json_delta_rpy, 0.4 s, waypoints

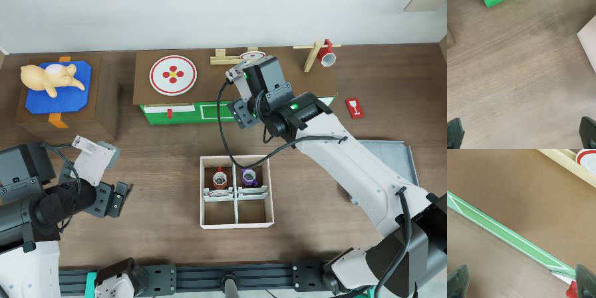R 415 -46 208, 61 19 -77, 50 -85 19, 72. L 213 262 230, 46 -19 -87, -39 -92 -1, 84. Camera 68 28 791, 35 -1 -94, -3 -100 0

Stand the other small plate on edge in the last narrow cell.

{"right": {"position": {"x": 60.9, "y": -21.0, "z": 17.9}, "rotation": {"roll": 9.0, "pitch": -6.0, "yaw": -14.9}, "grip": 0.87}, "left": {"position": {"x": 0.3, "y": 0.2, "z": -0.5}, "rotation": {"roll": -0.1, "pitch": 0.1, "yaw": 0.0}}}
